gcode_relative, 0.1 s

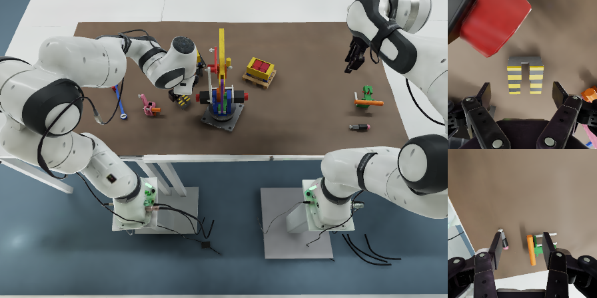R 369 -421 274, 0 0 -100, 97 -23 0, 50. L 390 205 72, 17 18 -97, -71 71 1, 78. Camera -294 6 982, 42 2 -91, 1 -100 -2

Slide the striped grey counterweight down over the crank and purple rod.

T1 G91 G1 X0.0 Y0.0 Z0.0 A0.0 B0.0 C0.0 S51.0
T2 G91 G1 X0.0 Y0.0 Z0.0 A0.0 B0.0 C0.0 S78.3
